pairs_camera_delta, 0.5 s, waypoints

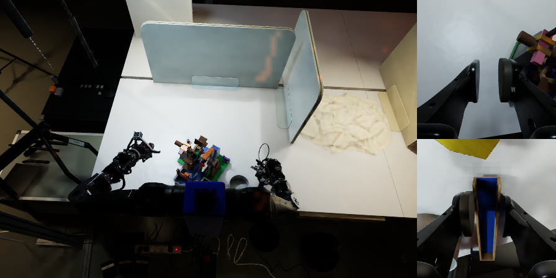R 282 218 1304, -2 50 87, 83 49 -26, 27. L -274 34 1164, 20 -24 95, 98 4 -20, 21. Camera 1278, 1 -48 -88

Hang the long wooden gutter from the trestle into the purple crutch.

R: position x=-62 y=-95 z=-25 rotation rx=+1.0 ry=+0.5 rz=-0.5 grip=-14 | L: position x=+0 y=-1 z=+0 rotation rx=+0.4 ry=+0.0 rz=+0.1 grip=+1
